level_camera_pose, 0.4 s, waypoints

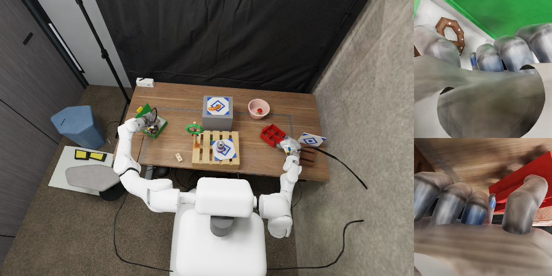R 518 1330 690, -30 85 43, -82 1 -58, 54, tips -52 -138 220, -56 -213 221, -19 -163 136, 2 -167 131, 22 -172 125. L -391 1330 829, -45 85 27, 56 4 82, 68, tips -49 126 216, -52 213 218, -11 152 137, 10 155 132, 31 158 127. Camera 1379, 0 88 48, 100 -1 0
R629833422470585543418501442054t500500500i500500500m500500500r500500500l500500500 L402832457455585527556504582068t500500500i500500500m500500500r500500500l500500500

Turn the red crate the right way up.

R630836421471587541418500442011 L402833457455585527556503582070i500499500
